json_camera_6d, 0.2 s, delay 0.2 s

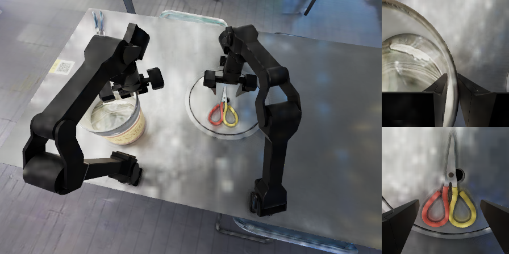R 138 -131 718, -2 48 87, 99 11 -4, 78. L -187 -114 612, -16 15 98, 93 -30 20, 10. Camera 685, -1 -39 -92
{"right": {"position": [0.138, -0.131, 0.718], "rotation": [0.114, -0.868, 0.483, 0.993, 0.109, -0.037], "gripper": 0.078}, "left": {"position": [-0.187, -0.114, 0.612], "rotation": [-0.320, -0.943, 0.088, 0.933, -0.298, 0.201], "gripper": 0.010}}

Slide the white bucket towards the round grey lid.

{"right": {"position": [0.138, -0.131, 0.718], "rotation": [0.114, -0.868, 0.484, 0.993, 0.109, -0.038], "gripper": 0.079}, "left": {"position": [-0.187, -0.115, 0.609], "rotation": [-0.316, -0.944, 0.092, 0.934, -0.293, 0.204], "gripper": 0.045}}
